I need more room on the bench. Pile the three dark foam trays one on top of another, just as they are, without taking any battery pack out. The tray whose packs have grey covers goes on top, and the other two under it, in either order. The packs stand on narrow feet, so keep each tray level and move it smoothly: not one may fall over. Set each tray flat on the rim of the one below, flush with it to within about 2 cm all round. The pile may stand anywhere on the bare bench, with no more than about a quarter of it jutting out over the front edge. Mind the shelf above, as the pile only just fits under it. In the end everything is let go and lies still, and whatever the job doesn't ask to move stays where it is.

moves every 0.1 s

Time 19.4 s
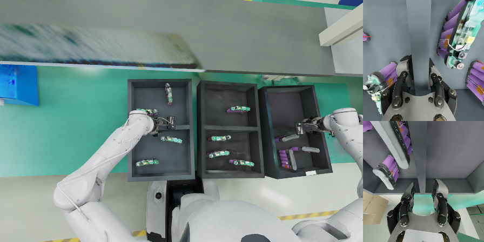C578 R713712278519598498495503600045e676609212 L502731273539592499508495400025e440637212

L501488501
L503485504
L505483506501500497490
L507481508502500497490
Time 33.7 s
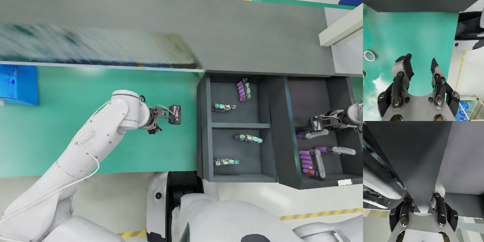C578 R692673276517598489499511599029e651567219 L502670272540592497503496400043e431613208

R439497503499500500490
R437497503e456478510
R438498502499500499490e449480512
R441498501
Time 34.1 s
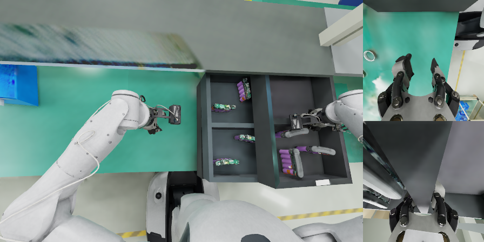C578 R667672276516598489502511599029e636560221 L502670272540592497503496400043e431613208

R442499500
R439499501499499499490
R439499501499500499490
R444499501
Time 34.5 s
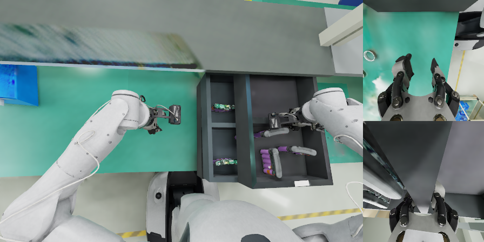C578 R643672276516598489503511599029e619556222 L502670272540592497503496400043e431613208

R447499500499500499490
R456500499
R462500499
R474500498
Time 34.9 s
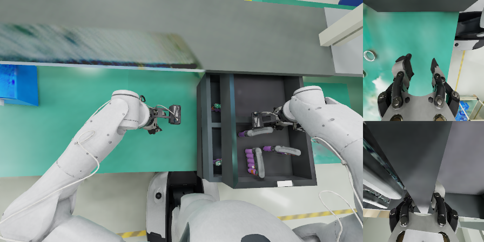C578 R625672277517598489503511599029e605556222 L502670272540592497503496400043e431613208

R481500498e497499498
R491500497e507498499
R494500498
R497501498
